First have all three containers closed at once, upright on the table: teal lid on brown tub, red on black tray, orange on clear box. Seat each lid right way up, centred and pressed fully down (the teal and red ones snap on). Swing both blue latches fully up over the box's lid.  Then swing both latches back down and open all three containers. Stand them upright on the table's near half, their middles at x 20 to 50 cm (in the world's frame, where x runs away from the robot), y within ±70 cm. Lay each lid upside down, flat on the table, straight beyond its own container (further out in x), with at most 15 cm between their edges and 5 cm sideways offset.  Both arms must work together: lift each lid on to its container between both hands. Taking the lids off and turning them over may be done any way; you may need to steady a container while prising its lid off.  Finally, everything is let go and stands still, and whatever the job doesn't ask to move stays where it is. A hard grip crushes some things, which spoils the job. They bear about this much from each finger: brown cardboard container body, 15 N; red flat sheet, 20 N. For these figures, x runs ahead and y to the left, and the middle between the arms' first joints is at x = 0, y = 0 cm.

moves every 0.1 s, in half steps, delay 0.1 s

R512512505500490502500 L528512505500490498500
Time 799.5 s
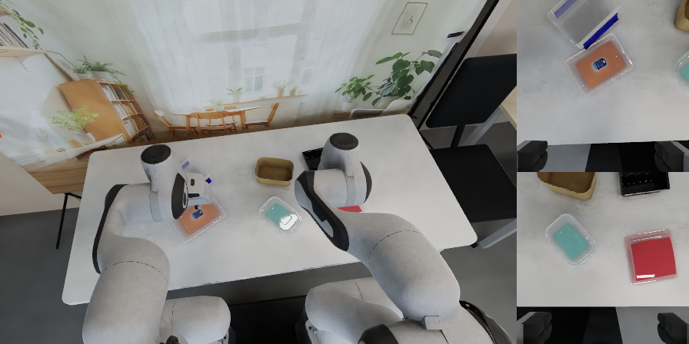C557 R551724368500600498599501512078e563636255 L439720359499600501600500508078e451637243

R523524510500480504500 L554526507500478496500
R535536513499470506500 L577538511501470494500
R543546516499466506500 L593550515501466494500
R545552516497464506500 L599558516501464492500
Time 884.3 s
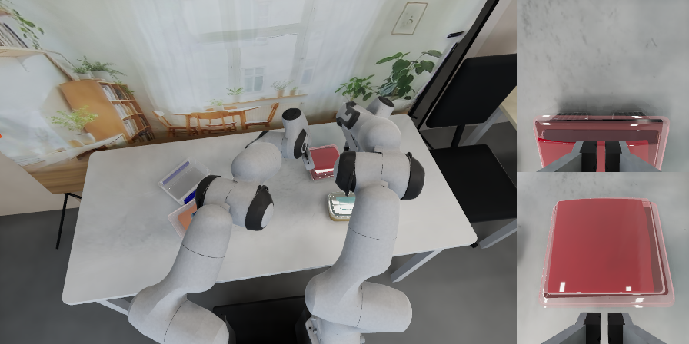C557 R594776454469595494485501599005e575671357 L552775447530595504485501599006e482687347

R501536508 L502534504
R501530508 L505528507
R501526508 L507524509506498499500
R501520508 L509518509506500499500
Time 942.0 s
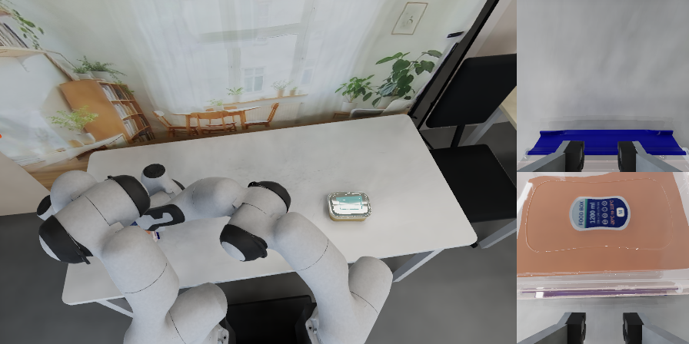C557 R396782384474596491466499594027e498680332 L354782366528596507467502594027e414650320

R518510498487496527516 L483502508517492469530
R518508496487496527519 L485504513517492469520
R519508492487496527510 L488482517514492481512
R517508492487496527500 L492460521509494493500
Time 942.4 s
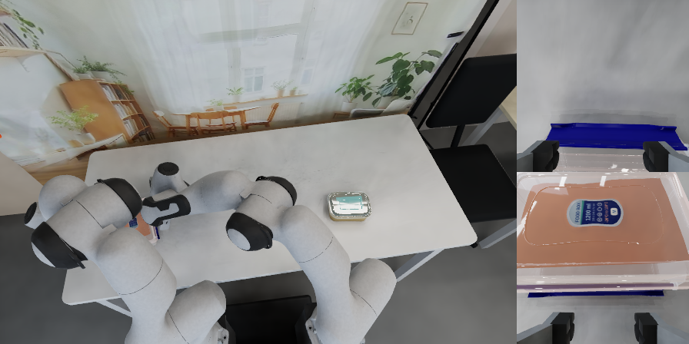C557 R397784386462591486466500594044e502681337 L353780363540591512465503593061e411651318

R515510489487496527516 L523452534506496503500
R515512487489496527518 L552448543506496505500
R513510487492496519510 L553460535504496504500
R511516485492496517500 L571474533502494504500
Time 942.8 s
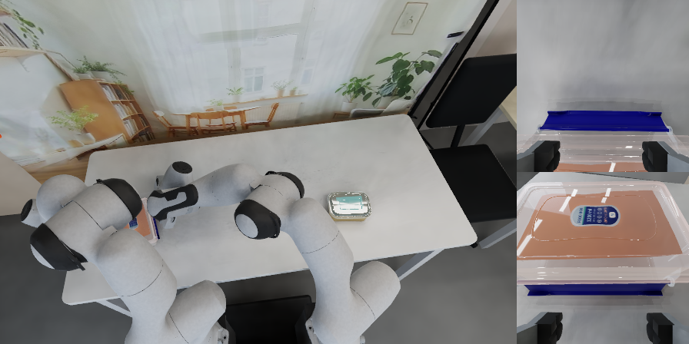C557 R398784387450585481465500594062e507682343 L355775367541590514465501594060e412650317

R508520483493496515500 L578486530502494504500
R504520480495496514500 L572494525502492504500
R504524480495496510500 L580494530502492504500
R502528482497498508500 L581494532502490504500
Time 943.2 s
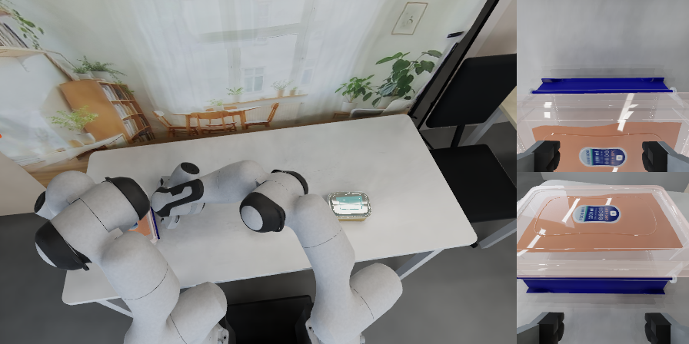C557 R399786387445581478464500593059e510684347 L365774371541590513467502594060e417646316

R500524482497498506500 L573492531504490502500
R496526482 L568500529504490502500
R496526482 L556508523506490503500
R493524485 L542510520506490505500
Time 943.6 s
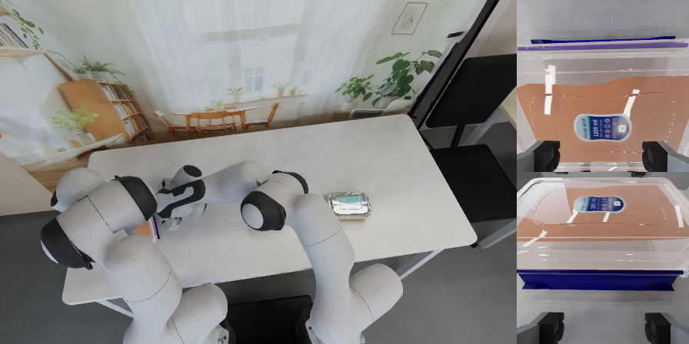C557 R399790386444580478463500593059e510686348 L376774375541590512467503594060e421645316

R491524487 L527516513504490504500
R489526487 L515518509504490502500
R487526487 L507522509504490502500
R487526487 L501524508504490502500
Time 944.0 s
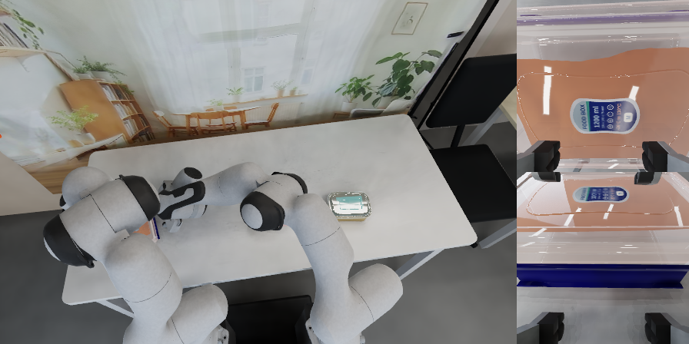C557 R399792386443579477463501593059e510688349 L380776376541590512467503594060e422645317

R487524487 L499526510504492502500
R485522485 L499530510504492502500
R485520485 L499530512506494503500
R485520485 L497530512506494505500
